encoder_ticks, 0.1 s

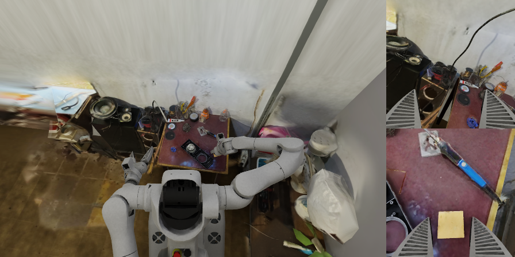R joints 47 -66 -136 -125 116 -18 -42, 444 -210 30, 34 9 -94, 25 -97 0, 73. L joints 123 -14 -13 -167 -25 30 -9, 344 258 235, 92 -3 -39, 11 -94 33, 117. Camera -187 -36 1349, 53 0 -85, 0 -100 1
2588,1295,504,630,3372,1838,1569,73,3451,1893,1898,148,1768,2393,1947,117

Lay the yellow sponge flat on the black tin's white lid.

2580,1296,504,637,3355,1843,1583,68,3451,1893,1898,148,1768,2393,1947,118
